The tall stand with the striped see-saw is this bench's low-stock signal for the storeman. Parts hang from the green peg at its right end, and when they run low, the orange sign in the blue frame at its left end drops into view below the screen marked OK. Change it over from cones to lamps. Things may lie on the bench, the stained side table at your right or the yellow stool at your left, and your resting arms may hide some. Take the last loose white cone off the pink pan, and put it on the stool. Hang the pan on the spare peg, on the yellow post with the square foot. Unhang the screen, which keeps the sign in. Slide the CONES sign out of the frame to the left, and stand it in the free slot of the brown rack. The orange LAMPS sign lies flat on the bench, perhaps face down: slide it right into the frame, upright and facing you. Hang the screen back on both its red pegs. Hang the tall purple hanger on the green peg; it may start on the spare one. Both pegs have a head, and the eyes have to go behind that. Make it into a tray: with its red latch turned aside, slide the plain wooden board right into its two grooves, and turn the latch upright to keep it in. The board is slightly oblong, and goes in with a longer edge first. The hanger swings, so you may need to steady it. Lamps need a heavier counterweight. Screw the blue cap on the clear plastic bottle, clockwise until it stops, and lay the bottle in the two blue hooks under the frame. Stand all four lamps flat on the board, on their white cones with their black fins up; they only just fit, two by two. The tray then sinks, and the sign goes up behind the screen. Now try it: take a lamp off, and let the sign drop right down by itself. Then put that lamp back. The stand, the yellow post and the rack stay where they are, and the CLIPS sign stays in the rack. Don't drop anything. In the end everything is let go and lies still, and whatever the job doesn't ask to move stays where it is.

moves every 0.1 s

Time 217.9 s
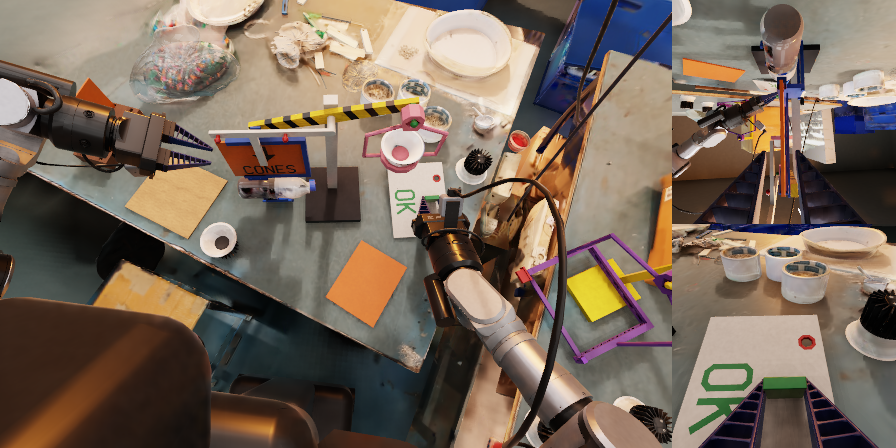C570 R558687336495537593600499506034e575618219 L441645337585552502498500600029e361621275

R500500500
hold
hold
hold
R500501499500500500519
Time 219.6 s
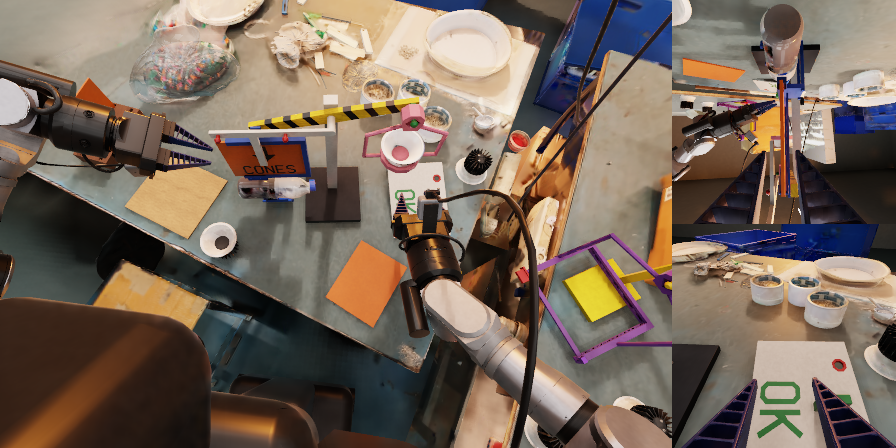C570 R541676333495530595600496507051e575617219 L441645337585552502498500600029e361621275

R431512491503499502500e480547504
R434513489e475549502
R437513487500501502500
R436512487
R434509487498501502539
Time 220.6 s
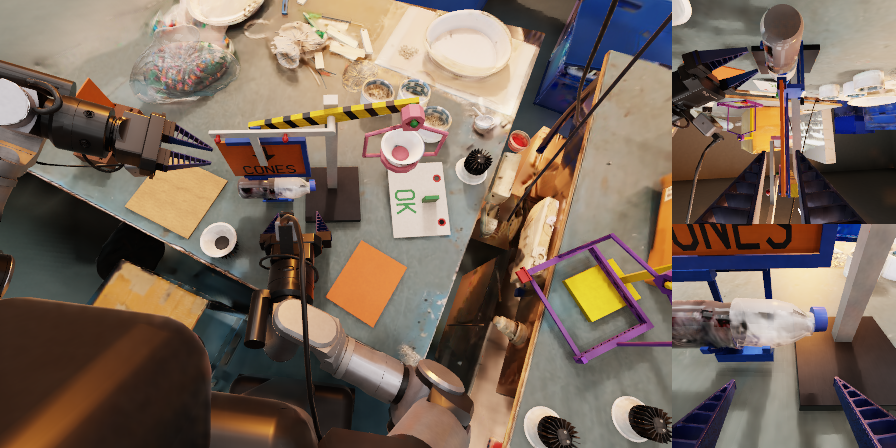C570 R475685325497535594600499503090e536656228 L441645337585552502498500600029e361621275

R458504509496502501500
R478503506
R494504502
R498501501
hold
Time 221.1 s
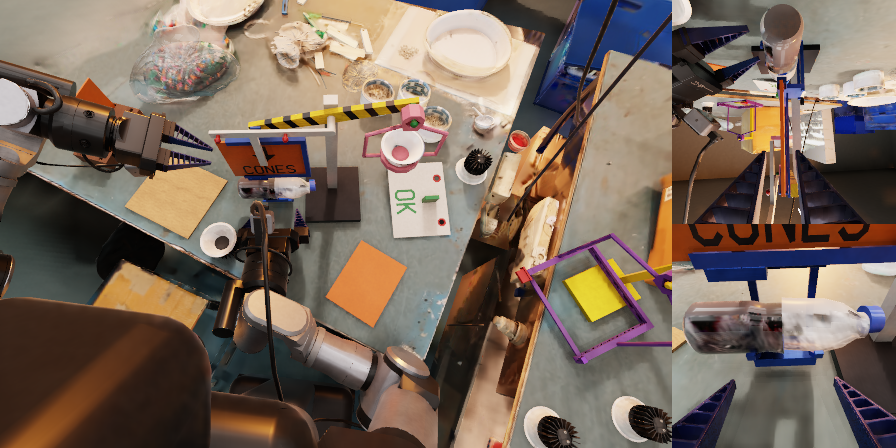C570 R466686327498537593600500502090e524659233 L441645337585552502498500600029e361622275

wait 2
R501503509 L511501501
R500506516 L520501501
R500504513 L518499499
R500503510 L514499500
R500504510e500495512 L514500501
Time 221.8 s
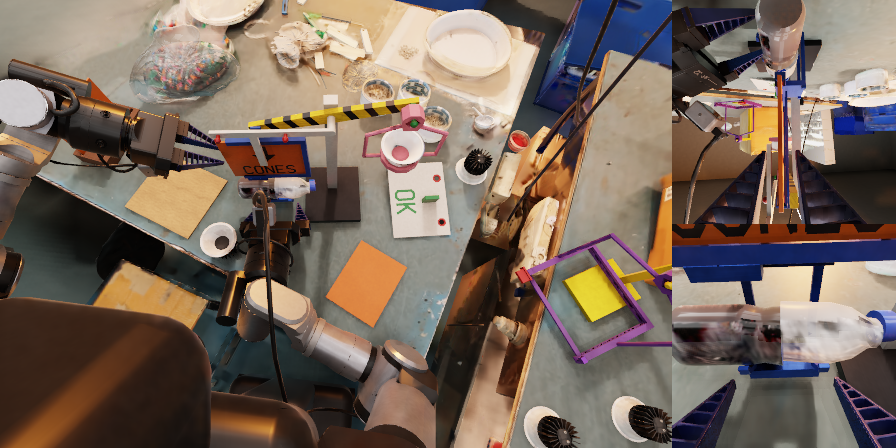C570 R466688333498537593600500502090e524658236 L448645338585552502497500600029e363622277

R500503511e501495514 L515499500
R500503509 L512499500
R500503506 L509499500
R500502505 L508499500
R499502506 L508499500
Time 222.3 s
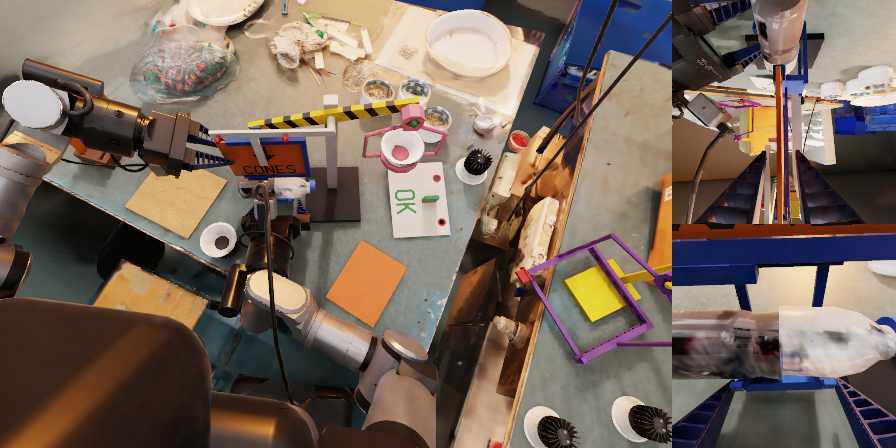C570 R466689336498537593600499502090e524656240 L452645338585552502497500600029e365623278

R499502507 L509499499
R499502507e501495511 L509499500
R500501505e502494511 L506499500
R501500502 L503499500
hold
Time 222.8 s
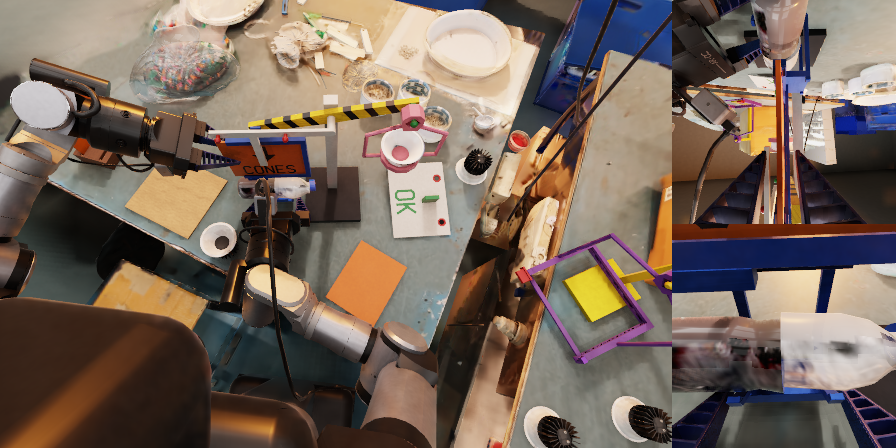C570 R466690339498537593600500502090e524655243 L455645338585552502498500600029e367623279

R501501500499500500470 L501499500500500500471
R501501500499500500470 L501499500500500500471
R501500500500500500482 L501499500500500500484
R500499500500500500492
R500499500500500500492
R500499500500500500492
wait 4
L495500500
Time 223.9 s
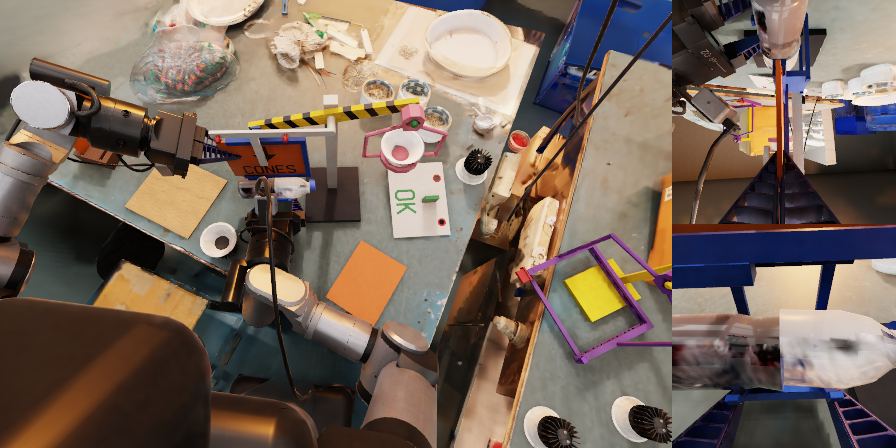C570 R466690338498538593600500502068e524655243 L455645338585552502498500600004e366623278

L490499500
L478500500
L470501500
L466501500
Re502496507 L466501500
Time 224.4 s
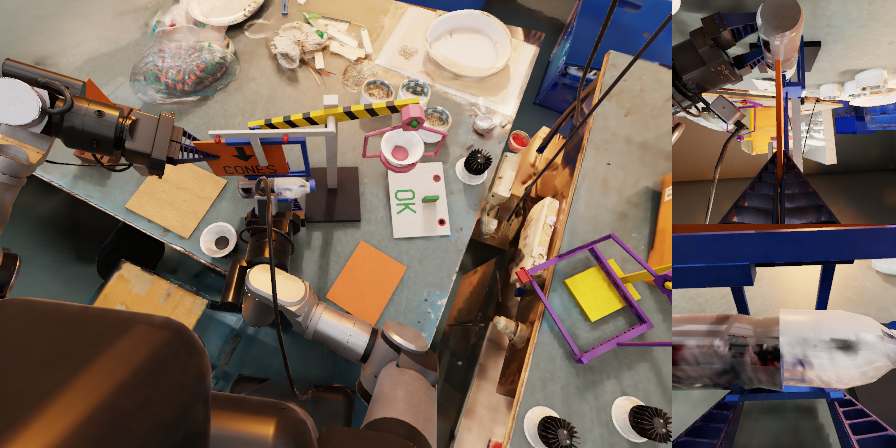C570 R466690338498538592600500502068e524655243 L443645338585552502498499600004e362622276

Re502496508 L465501500
L465501500
L466501500
L466501500
L465501500
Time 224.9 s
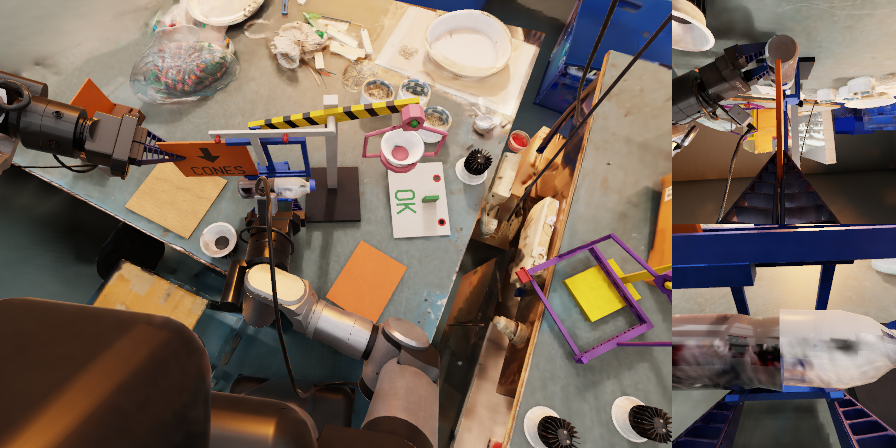C570 R466690338498538592600500502068e525654245 L426645337585552502498499600004e356619273

L465500500
R500500500500500500516 L456501506499494501497
R500500500500500500516e502496507 L446503512498489503497
R501494482500500500512e508499498 L447506524496478505497
R502488462 L454508535495469507497
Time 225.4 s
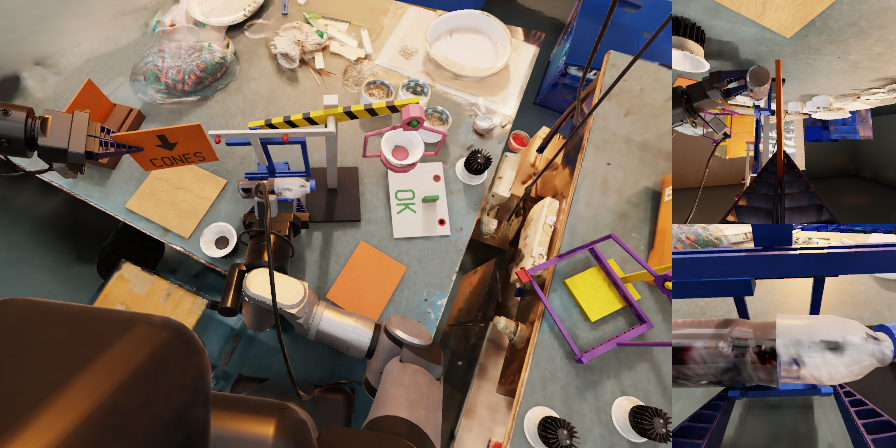C570 R467687334499537593600500502083e529652244 L403647346580557520474503597004e350615267

R518487457492498505500 L455509536496466507497
R537488461485496509500 L454508534497466506497
R558489473483500510500 L452509530498466505497
R562495478481503511500 L451508528500467505497
R566498480478506509500e551467481 L446509523502467503497
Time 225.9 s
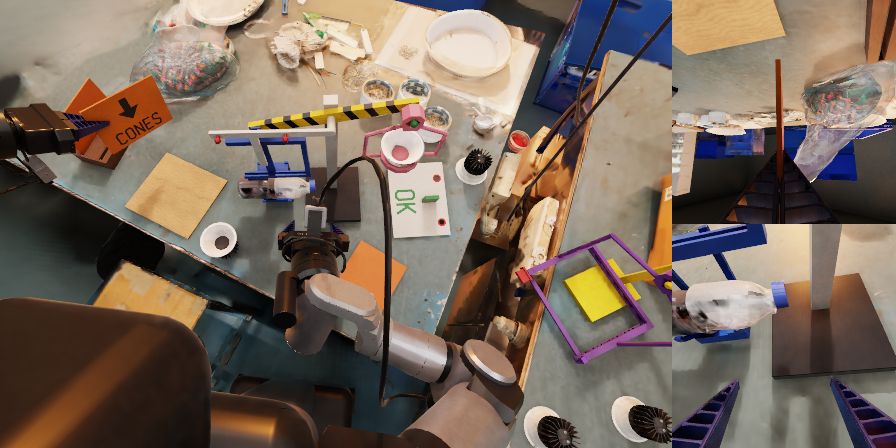C570 R490685318490562578599515500084e553643236 L378651364548564560421502561004e340611255

R566498479477508508500e544464482 L443509520503466501497e489495477
R566498477476513506500 L444519515502473501497e495505485
R567498476474515504500 L448524513503480501497
R563499478472518502508 L464524508500488500497
R562500481472521500508 L483518503498497500497
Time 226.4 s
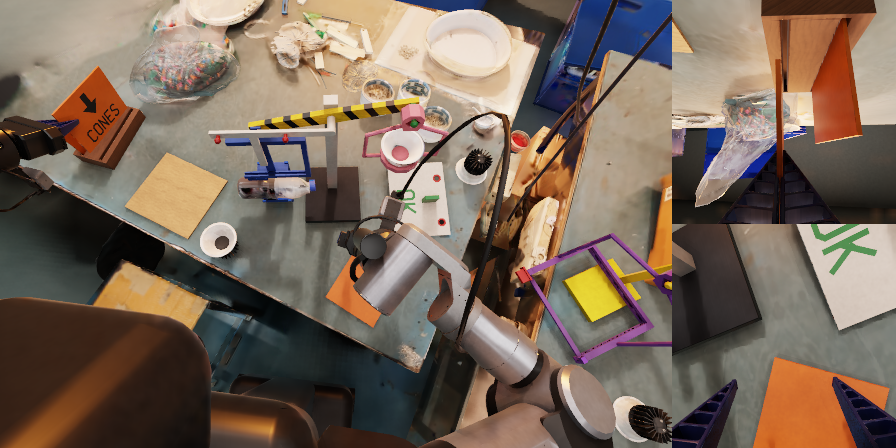C570 R522685304498591541593516467089e568626234 L355660370522562575404500529004e339613249

R543509493472519500505 L494506503
R529518505471517499500 L496502501
R509517507478510500500
R500512504487505500500
R497507500494502500500e496493512
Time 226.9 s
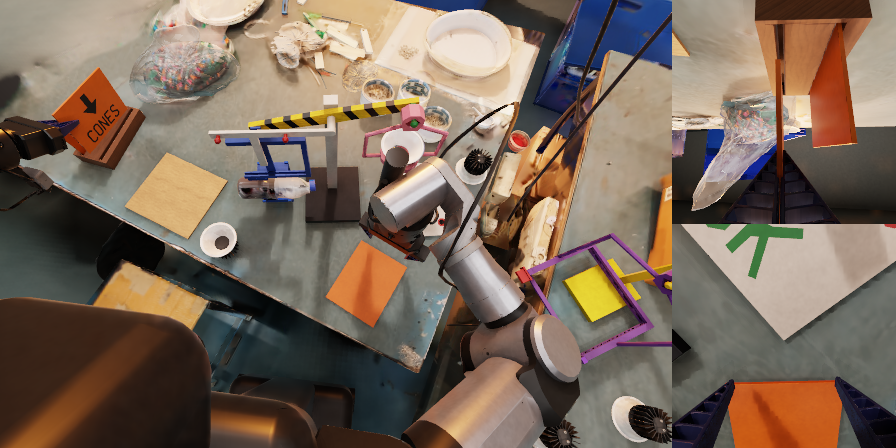C570 R531691305504600506585500447092e561624249 L354661371522563575404500529004e339614250

R499503498e502491504
R502501498
R500501498
hold
hold
hold
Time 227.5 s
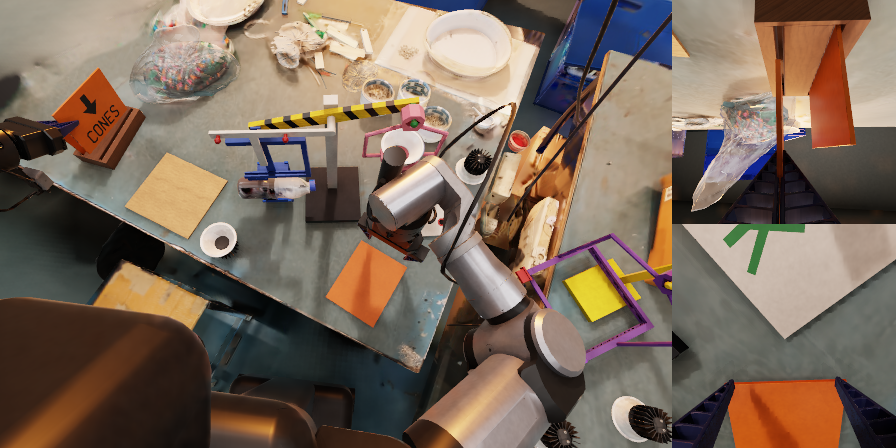C570 R531692305504600505584499446092e562622250 L354661371522563575404500529004e339614250

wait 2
L500503500
L499505499
L499508499
L499505499
L501505501
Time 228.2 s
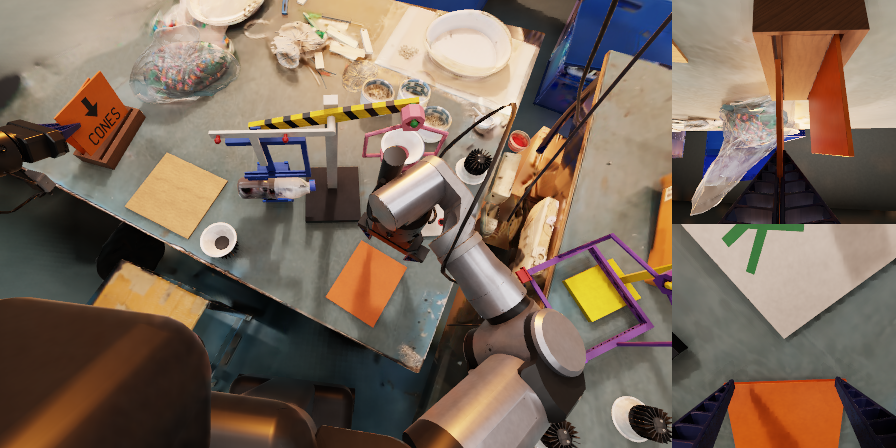C570 R531692305504600505584499446092e562622250 L353663371522563575404500528004e340615250

L501506502
L502507502501499500497
L501507503
L503508502
L501508502501501500497
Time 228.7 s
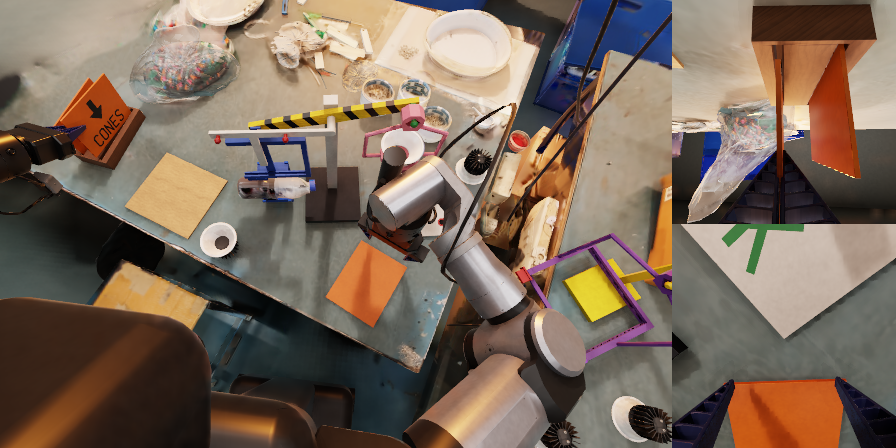C570 R531692305504600505584499446092e562622250 L354667372522562575404500528004e341618251

L501507503
L501505502
L501503501502500499497
L500503499
L499505498502499499497
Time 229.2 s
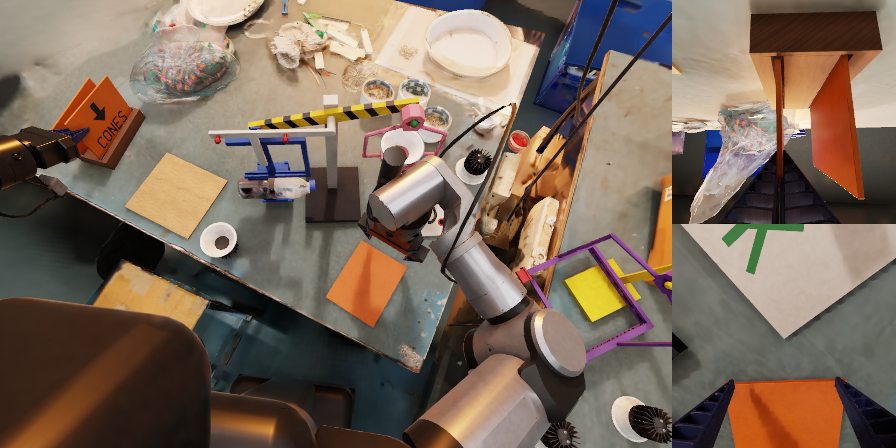C570 R531692305504600505584499446092e562622250 L354669372522560577404500528004e342621250

L500504499
L500504498502500500497
L500503498503501500497
L500505498503500499497
L499507498
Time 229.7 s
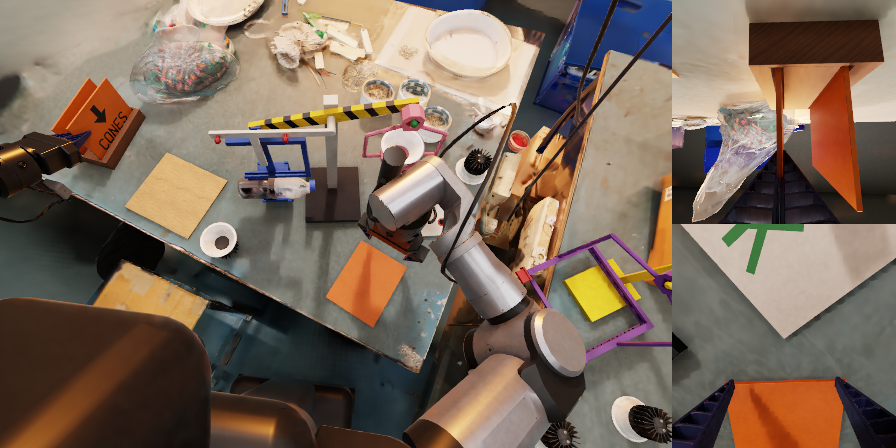C570 R531692305504600505584499446092e562622250 L353672371523556580404499528004e342624248

L499508497502500499497
L499507498503500499497
L499507498
L500505499
L500506499
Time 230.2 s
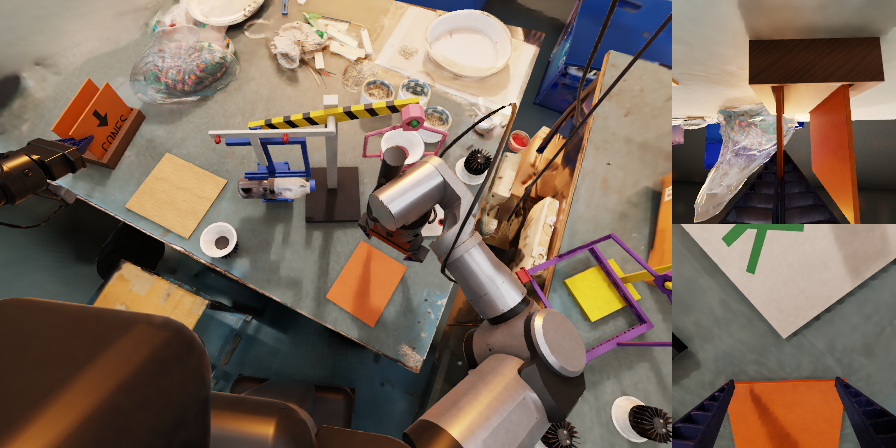C570 R531692305504600505584499446092e562622250 L353674371523554581404499528004e343627247

L500506499
L500506500
L500505500
L500504499
L500504498
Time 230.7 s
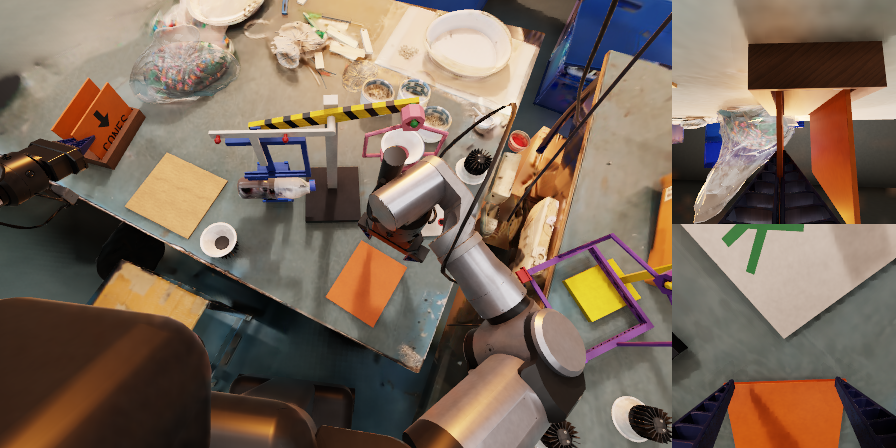C570 R531692305504600505584499446092e562622250 L353675371523553582404500528004e344628247

L500504498
L500504498
L500504498
L500504498
L500504498
R500504499 L500503498
R499507499 L500503498
R499510498 L500504499
R497511497e503496499 L500503499
R498508498e503495500 L500503499
R501503500 L500503499
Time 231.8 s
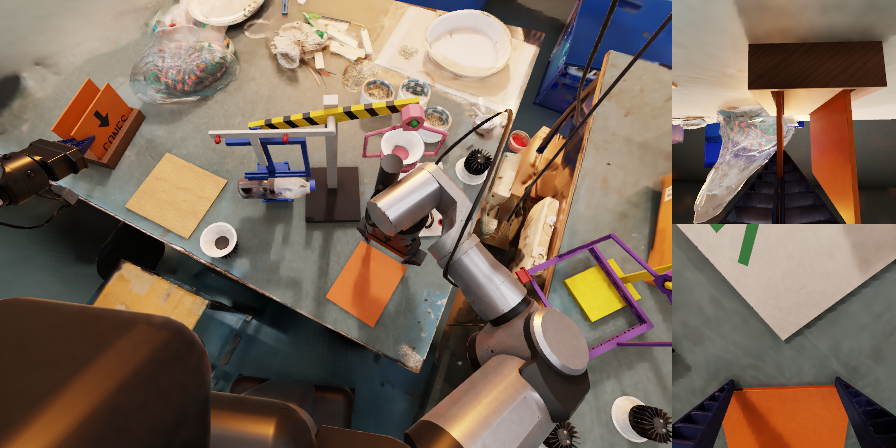C570 R531695304504600505584499446092e563621249 L353675371523553582404499528004e344628247

L500503499
L500503498
R497500492500501500500 L500503499
R495500483500504500500 L500503499
R493501478500505500500 L500503499
R493501478501505500500 L500503499
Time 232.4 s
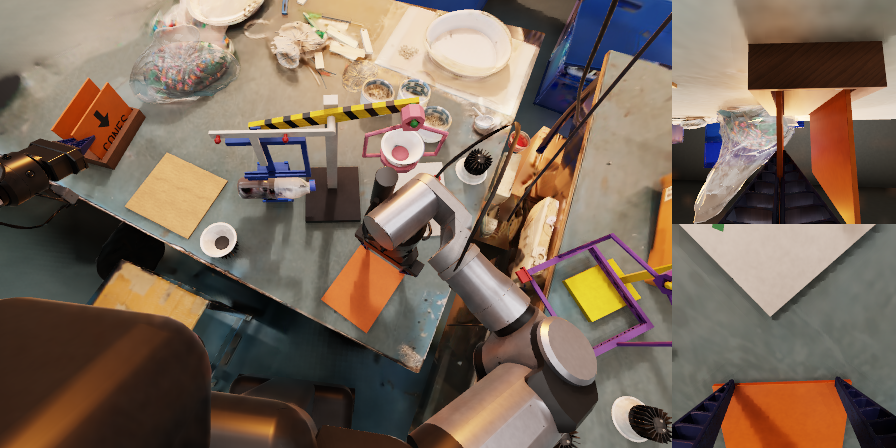C570 R529695298505600505580499441092e565622246 L353675371523553582404499528004e344628247

R493501478500505500500e510493489 L500503499
R493501478500505500500e509492490 L500503499
R492501478500505500500 L500503499
R491501477500505501500 L500503499
R491501479500504501500 L500503499
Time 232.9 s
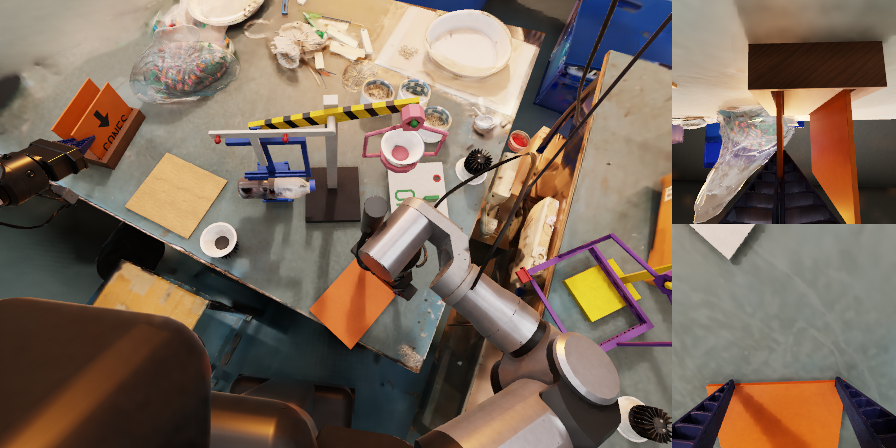C570 R526695287505600504574499432092e568620241 L353675371523553582404499528004e344628247

R491502483500503500500 L500503499
R492501487500503500500 L500503499
R495500491e503493500 L500503499
R496499492e503492501 L500503499
R496499493499501500500 L500503499
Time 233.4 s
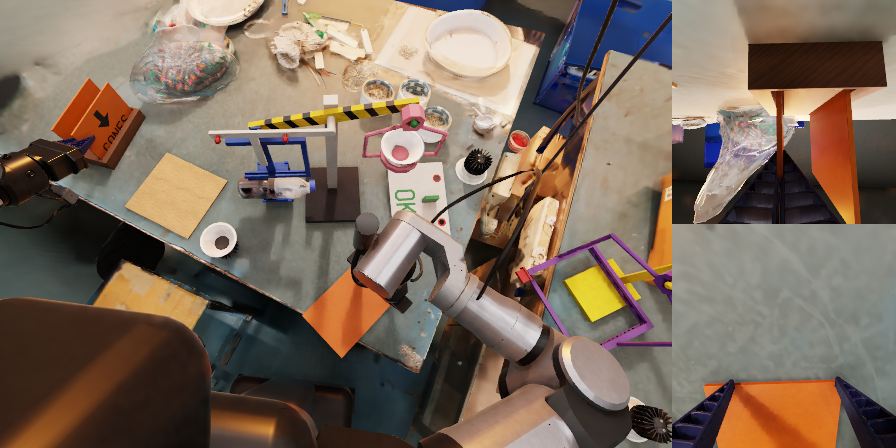C570 R523695282505600504570499429092e570618240 L353675371523553582404499528004e344628247

R494500493 L500503499
R494500493500501501500 L500503499
R494501493 L500503499
R495501494500501500500 L500503499
R497501497e501496501 L500503499
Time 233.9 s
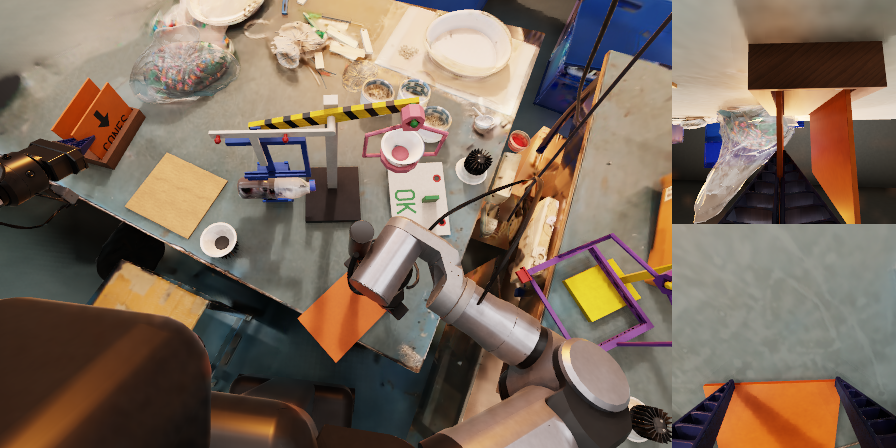C570 R521695279505600504568499427092e570618239 L353675371523553582404499528004e344628247

R498501498e501495501 L500503499
L500503499
R499500499 L500503499
R500500500 L500503499
L500503499
L500503499
L500503499
L500503499
L500503499
L500503499
L500503499
L500503499
L500503499
L500503499
L500503499
R497487505502502503500 L500503499500500500523
R494475509504505506500 L500503499500500500523
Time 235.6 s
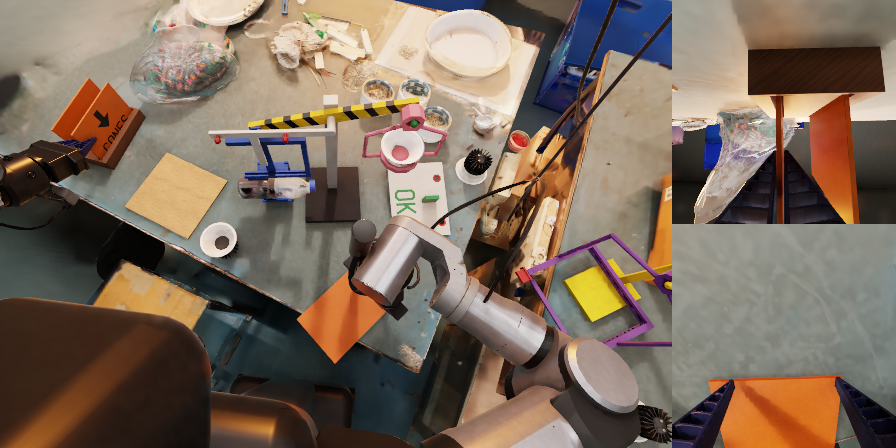C570 R520692280502600504567502426092e571616238 L353677370523554581404499528016e343628246

R481471517510511514500 L497492487500500499517
R468474520514515522500 L494479477
R465481518514516525500 L496475472
R466486516514515525500 L503474472
R470490513514515524500 L508472473
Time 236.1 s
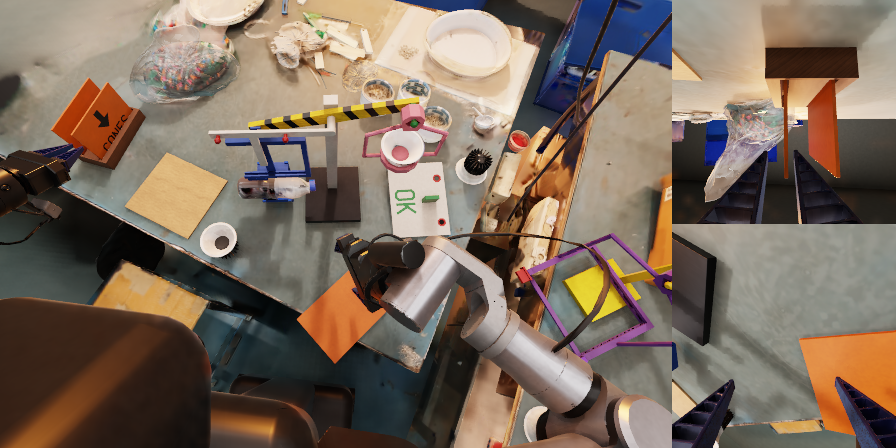C570 R504681291468589533537543418092e576613223 L351668358523554581404501527026e337620235

R472492511513514525500 L510472473
R476495506514514525500 L509478481
R480496502514515524500e487529443 L507485487
R485498488514516523500 L504491495
R490498481515518522500 L503495499
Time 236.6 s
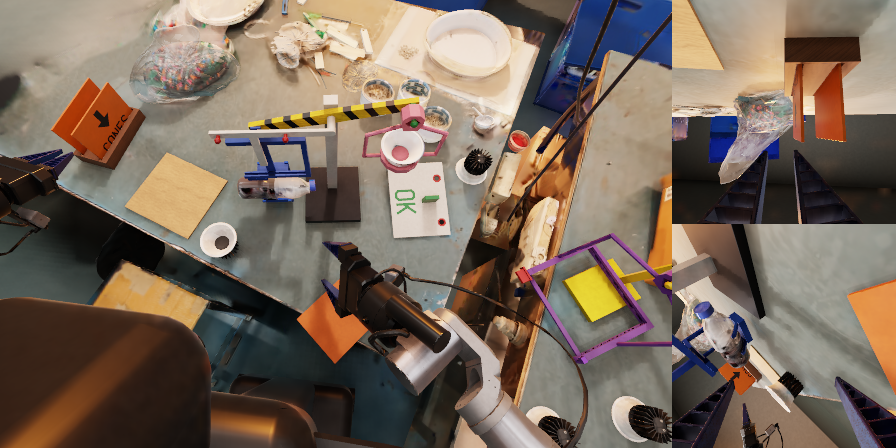C570 R494678292449556565491572431092e570622195 L354661350523554581404500528026e334611227

R493499461513519518460 L502496501
R494497447511520515460 L502497501
R495497437506518510460 L501496502
R496499434502515506467 L501496502
R499505435501514503479 L501497501
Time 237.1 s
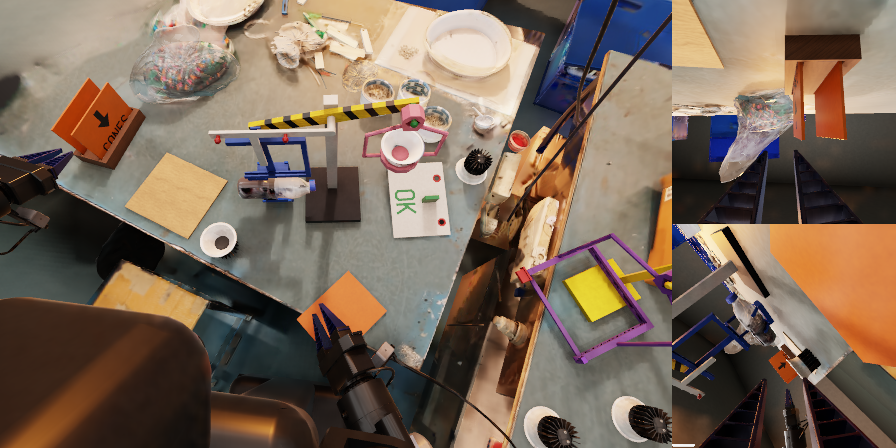C570 R491676265464534587459578452031e549616160 L354660351523553581404500528026e334611227

R501515436499514502492
R507529442501514501500
R513539448503515499500
R518546457509518499500
R521546465515521500500
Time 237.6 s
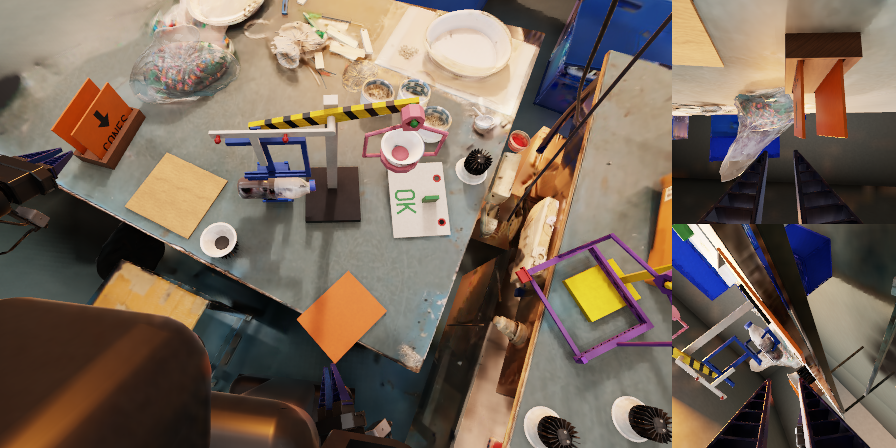C570 R499691240492522597447581477027e533617152 L354660351524553581404500528026e334611227

R514533479511514500500
R506520490505507500500
R503507498503503500500
R500502500
hold
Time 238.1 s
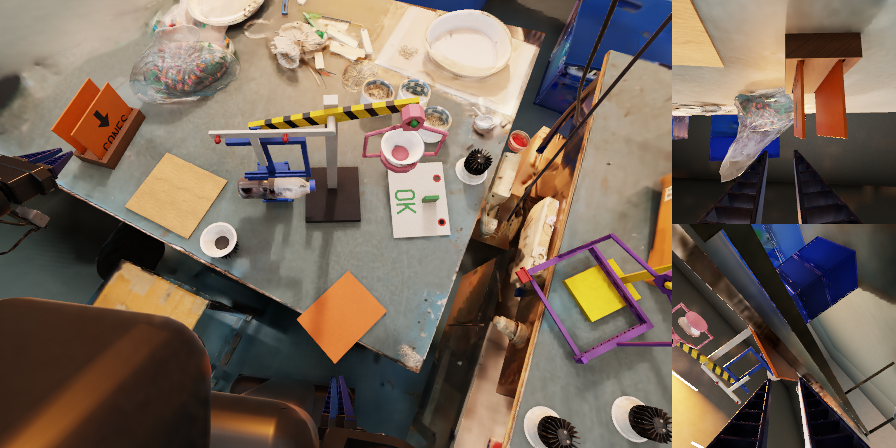C570 R502698236502514599445583489027e524629154 L354660351524553581404500528026e334611227

hold
hold
R499498503502500494500
R500497505503499487500
R502498506503499483500
R502498506503499483500
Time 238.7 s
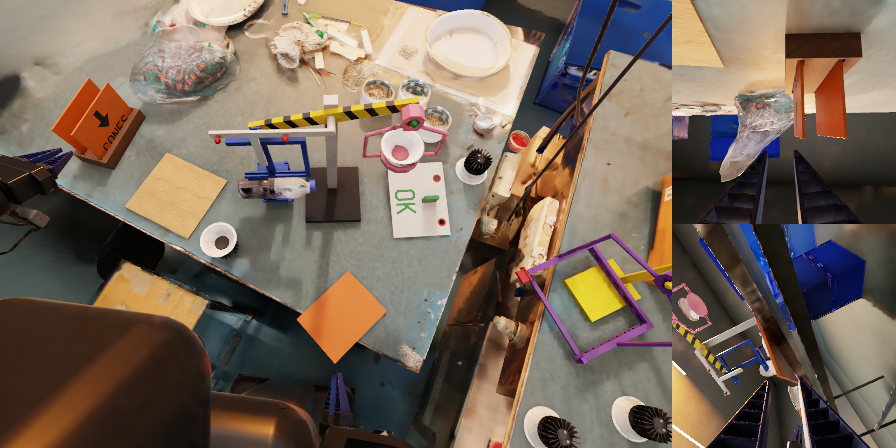C570 R501697238503510599462592492027e522630154 L354660351524553581404500528026e334611227

R501498505503500484500
R501497504504500484500
R501497505504499483500
R502498506503499483500
R502498511503499485500
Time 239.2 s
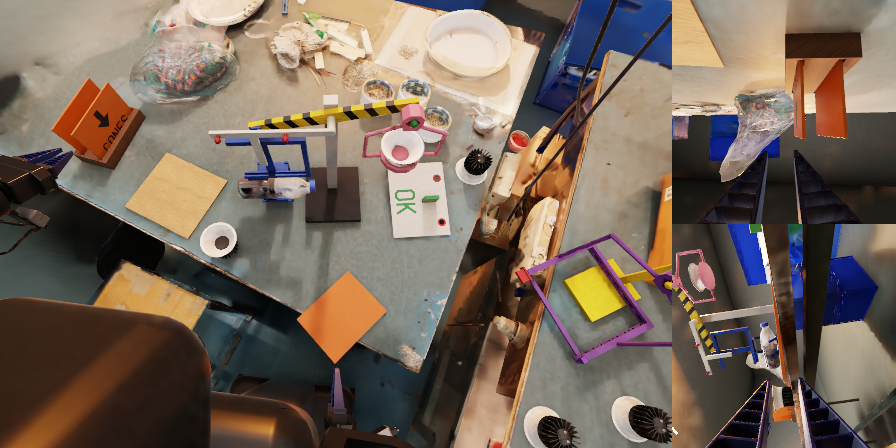C570 R501695240503503600491600498027e519631155 L354660351524553581404500528026e334611227

R501498515503499487500
R502499525502500493500
R502499528
R502498523
R502499517
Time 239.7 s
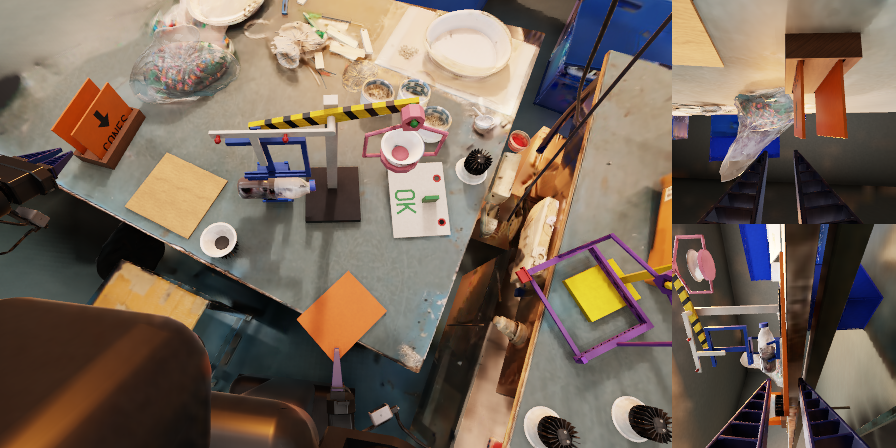C570 R501695251502501600499600500027e518634157 L354660351524553581404500528026e334611227

R502500516
R502499510500500499474
R501499504500500499473
R501500501500500500487
hold
